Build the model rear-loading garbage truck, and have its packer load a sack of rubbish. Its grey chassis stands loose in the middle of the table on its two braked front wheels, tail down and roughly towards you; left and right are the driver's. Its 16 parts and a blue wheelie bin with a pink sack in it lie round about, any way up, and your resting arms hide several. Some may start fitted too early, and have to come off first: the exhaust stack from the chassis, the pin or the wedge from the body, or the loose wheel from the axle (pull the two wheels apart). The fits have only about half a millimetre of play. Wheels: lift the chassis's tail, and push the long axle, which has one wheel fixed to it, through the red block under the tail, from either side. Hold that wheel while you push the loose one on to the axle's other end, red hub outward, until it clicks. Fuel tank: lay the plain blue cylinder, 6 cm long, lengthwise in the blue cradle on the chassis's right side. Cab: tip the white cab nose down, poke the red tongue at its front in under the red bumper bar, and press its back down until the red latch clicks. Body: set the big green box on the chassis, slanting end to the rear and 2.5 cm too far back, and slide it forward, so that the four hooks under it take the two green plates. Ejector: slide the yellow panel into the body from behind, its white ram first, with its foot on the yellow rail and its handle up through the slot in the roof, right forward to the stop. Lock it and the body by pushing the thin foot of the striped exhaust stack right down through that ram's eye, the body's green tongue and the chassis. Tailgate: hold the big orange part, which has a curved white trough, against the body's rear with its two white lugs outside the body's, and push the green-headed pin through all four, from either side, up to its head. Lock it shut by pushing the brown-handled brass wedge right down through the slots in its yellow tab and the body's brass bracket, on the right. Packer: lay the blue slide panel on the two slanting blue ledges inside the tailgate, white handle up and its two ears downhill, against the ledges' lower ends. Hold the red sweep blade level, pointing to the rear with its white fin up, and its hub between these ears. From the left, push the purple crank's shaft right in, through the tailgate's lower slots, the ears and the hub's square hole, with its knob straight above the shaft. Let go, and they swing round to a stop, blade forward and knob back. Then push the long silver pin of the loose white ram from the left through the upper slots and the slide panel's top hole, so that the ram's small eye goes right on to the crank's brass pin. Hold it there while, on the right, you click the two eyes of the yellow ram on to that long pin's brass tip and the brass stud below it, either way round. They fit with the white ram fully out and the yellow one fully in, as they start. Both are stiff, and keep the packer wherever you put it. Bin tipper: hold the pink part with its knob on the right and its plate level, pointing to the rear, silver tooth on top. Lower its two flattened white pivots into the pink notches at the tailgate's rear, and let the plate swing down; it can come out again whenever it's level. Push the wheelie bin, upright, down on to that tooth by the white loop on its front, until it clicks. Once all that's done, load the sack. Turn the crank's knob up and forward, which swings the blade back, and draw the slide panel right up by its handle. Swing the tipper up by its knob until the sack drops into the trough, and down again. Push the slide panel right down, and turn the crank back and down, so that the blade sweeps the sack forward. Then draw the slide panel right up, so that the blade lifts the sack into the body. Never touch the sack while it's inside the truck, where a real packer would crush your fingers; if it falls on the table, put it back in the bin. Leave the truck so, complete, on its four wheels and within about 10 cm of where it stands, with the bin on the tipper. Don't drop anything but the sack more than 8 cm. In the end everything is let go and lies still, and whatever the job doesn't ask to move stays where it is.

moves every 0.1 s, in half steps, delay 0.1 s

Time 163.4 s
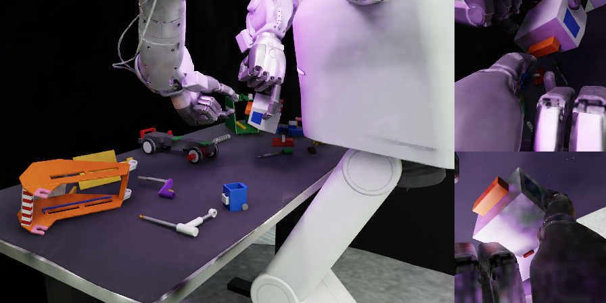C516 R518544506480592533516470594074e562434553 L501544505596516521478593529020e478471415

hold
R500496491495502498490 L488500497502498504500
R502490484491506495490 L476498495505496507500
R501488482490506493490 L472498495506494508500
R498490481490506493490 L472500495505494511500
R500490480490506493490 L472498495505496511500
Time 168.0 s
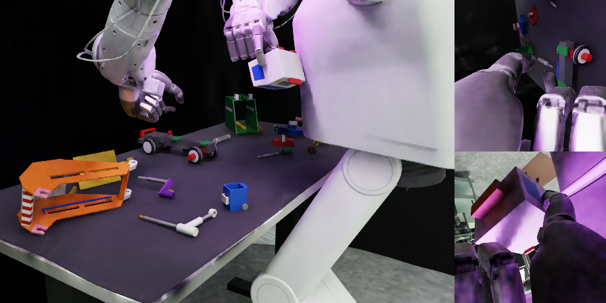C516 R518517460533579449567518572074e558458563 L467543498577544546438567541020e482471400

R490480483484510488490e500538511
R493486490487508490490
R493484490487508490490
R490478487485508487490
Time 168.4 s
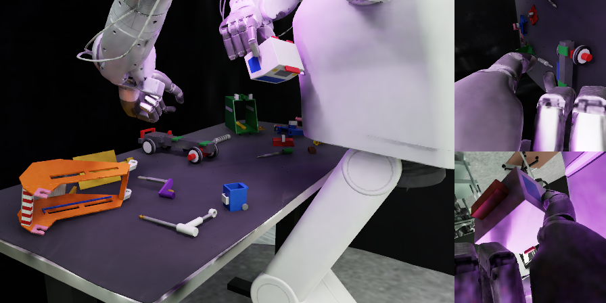C516 R517514457536571439573520565074e558463565 L467543498577544546438567541020e482471400

R488478488485510485490
R494486492490506491490
R491486495490506491490e503528507
R486478493485508487490e504536509
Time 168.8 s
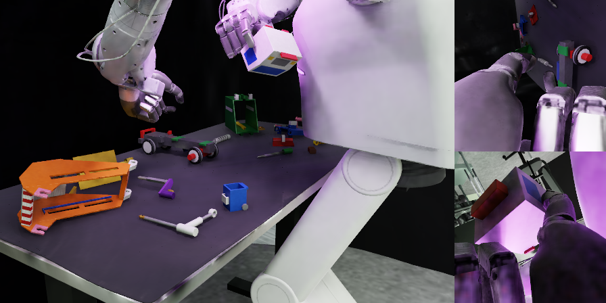C516 R514510455538561431578519559074e558467565 L467543498577544546438567541020e482471400

R484478494483510486490
R489486496490508491490
R488484499490506491490
R487478499485508487490
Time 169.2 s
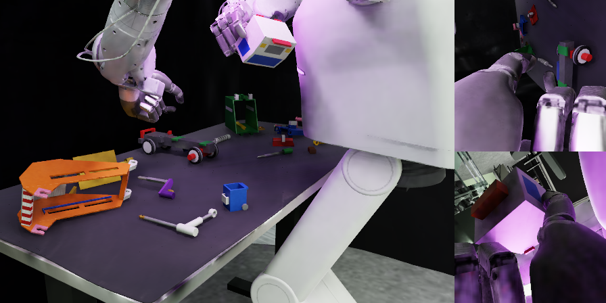C516 R512506454538551423583518553074e558473566 L467543498577544546438567541020e482471400

R485478500485508485490
R487484499489506490490
R487484501490506491490e505528502
R484480503486506489490e506532504
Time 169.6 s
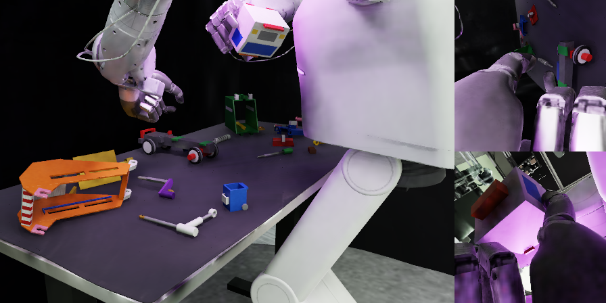C516 R509502454538540417587515547074e559476567 L467543498577544546438567541020e482471400

R482480504485508487490
R486480502488506488490
R485480505488506488490
R485480505486506489490
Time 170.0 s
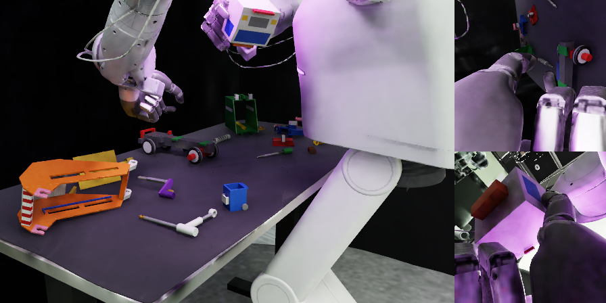C516 R505497455537528411590511541074e560481567 L467543498577544546438567541020e482471400

R483480505486508489490
R482480504488506488490
R482480504488506488490e504526498
R484480503486506489490e506530499
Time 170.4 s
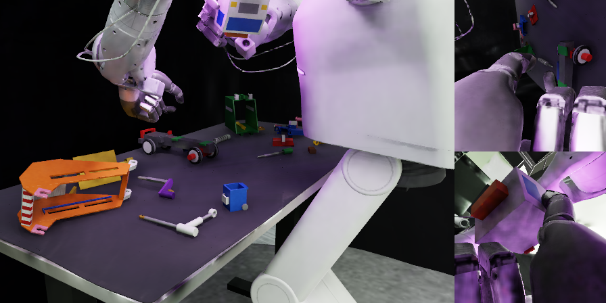C516 R501493455535516407593506536074e560484567 L467543498577544546438567541020e482471400

R483480505485508487490
R485480505488506488490
R485480505488506488490
R483480505486508489490
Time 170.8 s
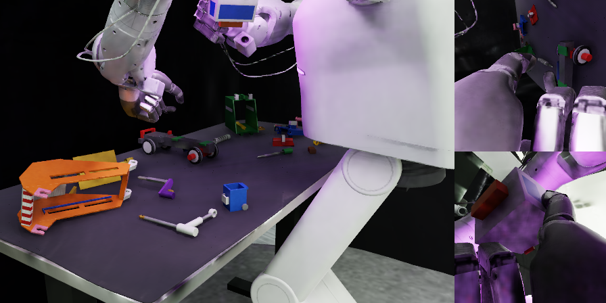C516 R498489456531503405595500531074e561488566 L467543498577544546438567541020e482471400

R483480505486508489490
R484482503488506488490
R483482505486506489490
R481480506485506487490
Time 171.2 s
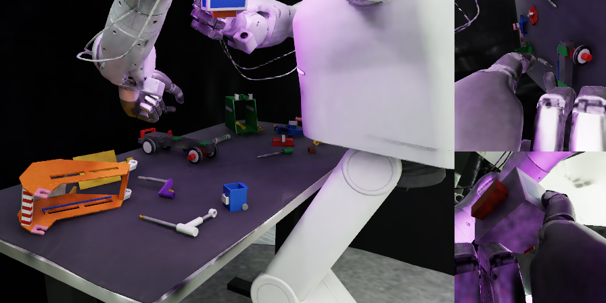C516 R494485457526491404596495526074e561491566 L467543498577544546438567541020e482471400

R481480506485506487490
R485484505489506490490
R484486507488506488490
R483484510484506488490
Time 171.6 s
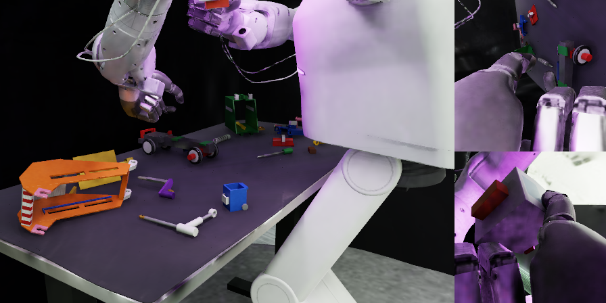C516 R490481459520479404597488523074e562493565 L467543498577544546438567541020e482471400

R481484511483508486490
R486488508489506490490
R486490508489504490490
R481488513485506487490
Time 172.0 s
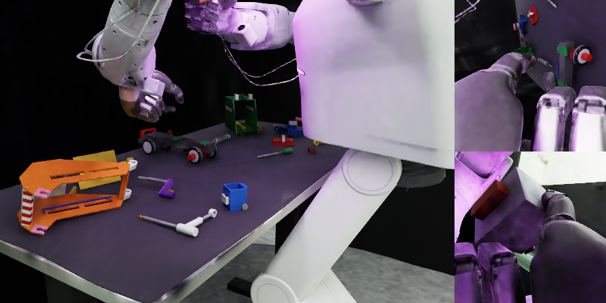C516 R487478461513468406596481520074e562496564 L467543498577544546438567541020e482471400

R481490513485506487490
R487492510489504490490
R487494510490504491490
R488494512490504491490
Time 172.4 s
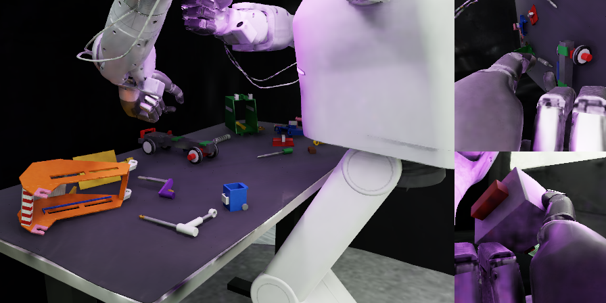C516 R484476463507459409595475519074e563499564 L467543498577544546438567541020e482471400

R490496511490504491490
R490498511490504491490
R489498509492504492490
R491496509493502494490
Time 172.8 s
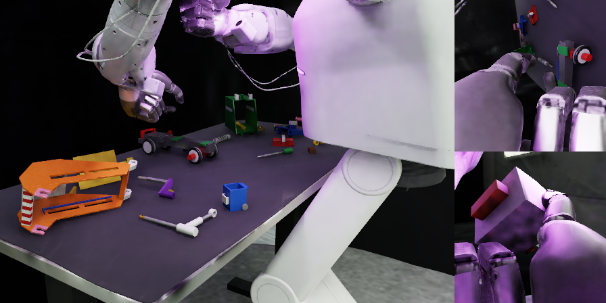C516 R481476466501452412594470518074e563501563 L467543498577544546438567541020e482471400

R495496504494502496490
R497498503497502497490
R496500506496502495490
R494500507494502496490
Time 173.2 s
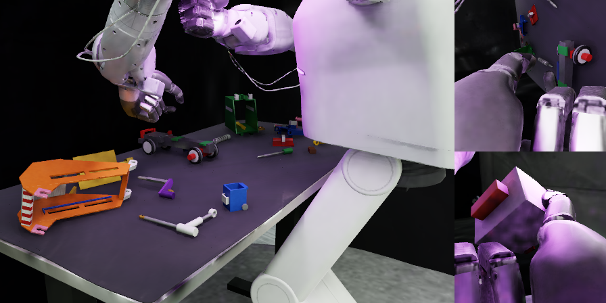C516 R480475467499449414593468518074e564502563 L467543498577544546438567541020e482471400

R494500507495500498490
R494498507497500497490
R496498506496502495490
R496500506496502495490
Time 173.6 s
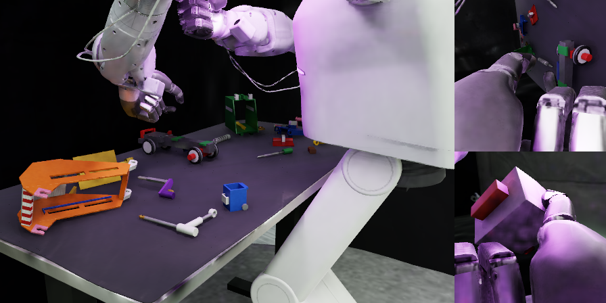C516 R479475468497446416592466518074e564503563 L467543498577544546438567541020e482471400

R496500506
R496500506497502497490
R496500506494502496490
R496500506
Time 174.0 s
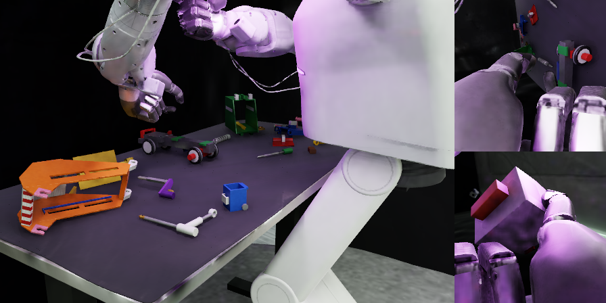C516 R478475469494444418591464518074e565504562 L467543498577544546438567541020e482471400

R494498507497500497490
R496498506496500495490
R497500503
hold
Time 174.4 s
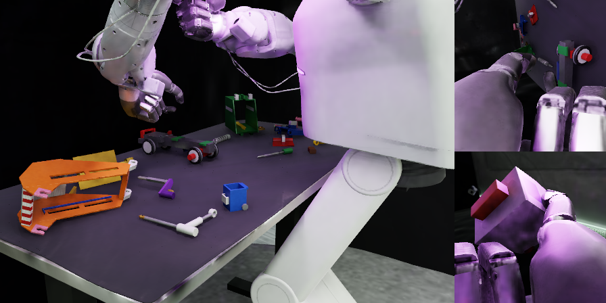C516 R477475470493442419591462519074e565505562 L467543498577544546438567541020e482471400

hold
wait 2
R493502510494502496490
R487504519487504490490
R484504523484504489490
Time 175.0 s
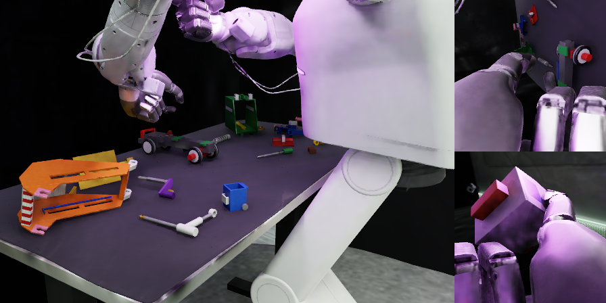C516 R476476472490439422590460519074e566506562 L467543498577544546438567541020e482471400

R484504523486504489490
R492504512492502492490
R492506512492502492490
R487506521487504490490
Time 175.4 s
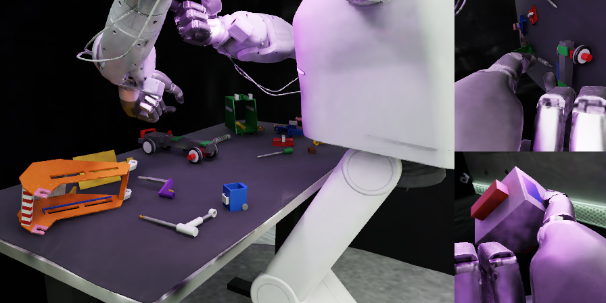C516 R473476476484433427587456521074e567508561 L467543498577544546438567541020e482471400

R486508524487504490490
R486508524487504490490
R488506518490502493490
R488506518490502493490
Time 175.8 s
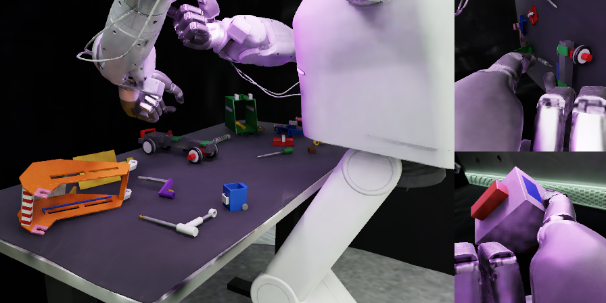C516 R470478480477428434585452523074e568511560 L467543498577544546438567541020e482471400

R487506521489504490490
R487508521486504489490
R486508522487504490490
R488508518490502493490
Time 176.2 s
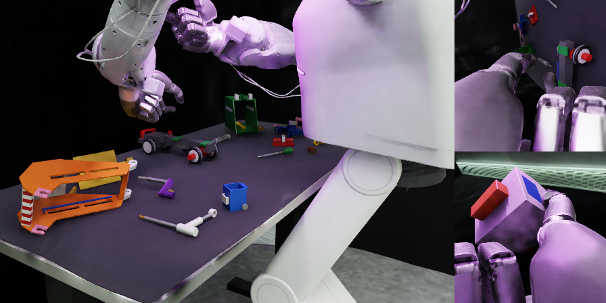C516 R468480485470424442581448526074e570513560 L467543498577544546438567541020e482471400

R490506517490502491490
R487508521489502490490
R486508522489504490490
R486508524487504490490
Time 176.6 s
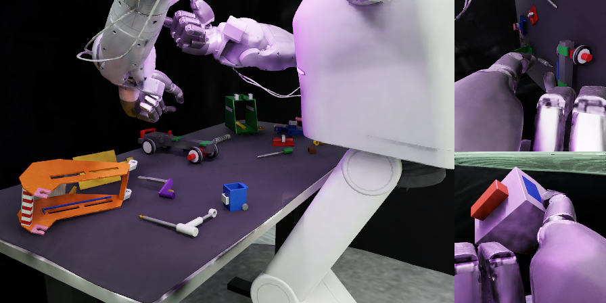C516 R465481489464422449578444528074e571515559 L467543498577544546438567541020e482471400

R490506517490502491490
R489506516490502491490
R487508521487504490490
R486508522487504490490
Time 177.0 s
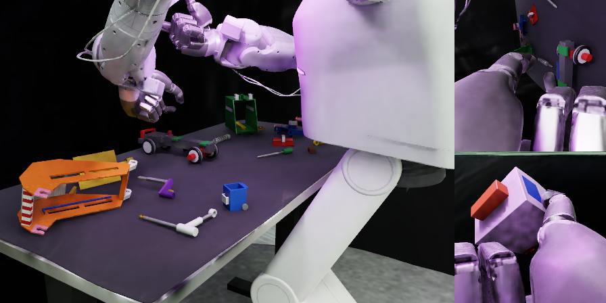C516 R462482494457421457575442532074e572516558 L467543498577544546438567541020e482471400

R486508522487502490490
R490506517490502491490
R490506517490502491490
R487508521489502490490
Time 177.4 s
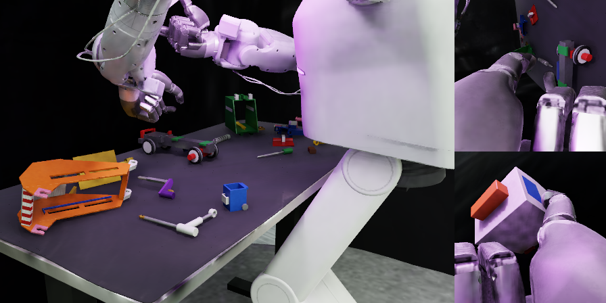C516 R460484498451420465571440536074e572518557 L467543498577544546438567541020e482471400

R486510522489504490490
R487508521487504490490
R491506515490502493490
R492508517490502491490
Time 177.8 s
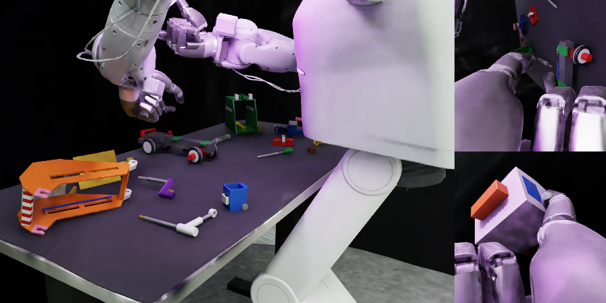C516 R457486502445421472568438540074e573520556 L467543498577544546438567541020e482471400

R489512520487502490490
R489512520487504490490
R490512522484504489490
R493508514490502493490
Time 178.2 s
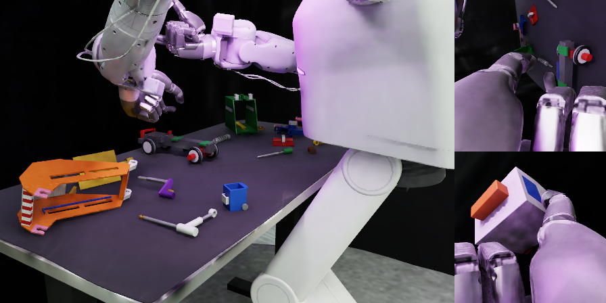C516 R455488507438423482564438545074e574521555 L467543498577544546438567541020e482471400

R493510514490502493490
R493514518487502490490
R491516519485502491490
R492516521485502491490
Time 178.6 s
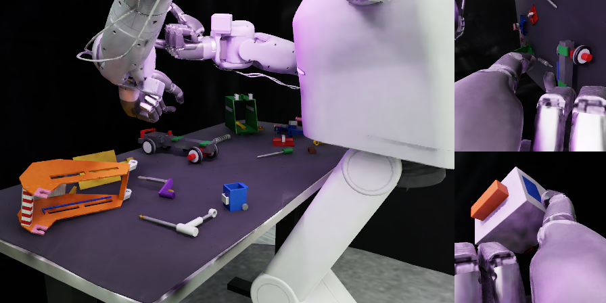C516 R453491511434426490561438549074e574523554 L467543498577544546438567541020e482471400

R495510513490502493490
R497512512490502493490
R496516515488502492490
R495518518485504491490
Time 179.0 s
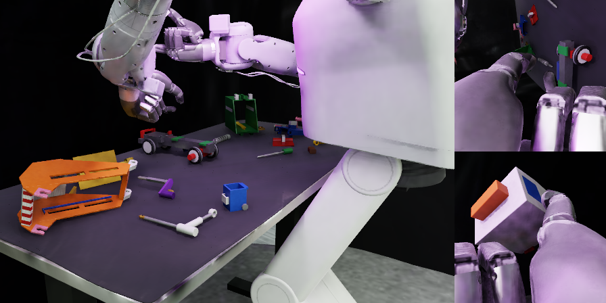C516 R452494514429429497559439554074e575524552 L467543498577544546438567541020e482471400

R495518519484504489490
R497512512490502493490
R499514512491502495490
R500520515486502493490
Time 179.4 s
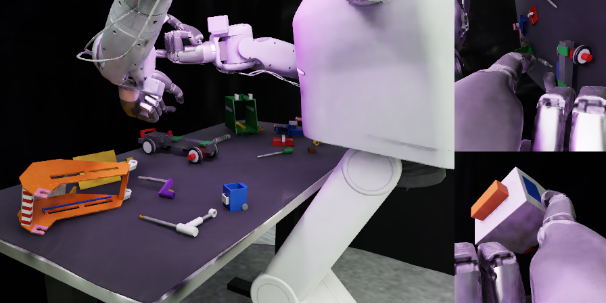C516 R451497518425434505556441558074e577526551 L467543498577544546438567541020e482471400

R498522516485502491490
R498522516486502493490
R499516513489502494490
R500516511489502494490e503500503
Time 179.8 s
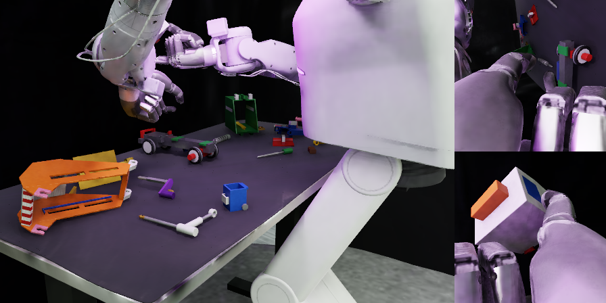C516 R451502521422439513554444563074e578528549 L467543498577544546438567541020e482471400

R501520513489502494490e505502502
R503522516487504495490
R502524514486504493490
R503520512488502492490
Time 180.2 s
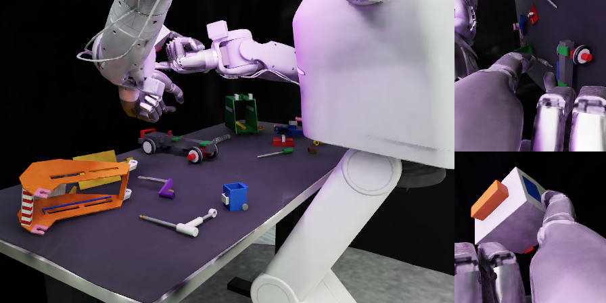C516 R452506524420444520553448567074e580529549 L467543498577544546438567541020e482471400

R503522512489502494490
R503524512487502495490
R503524512486502493490
R503522512486502493490
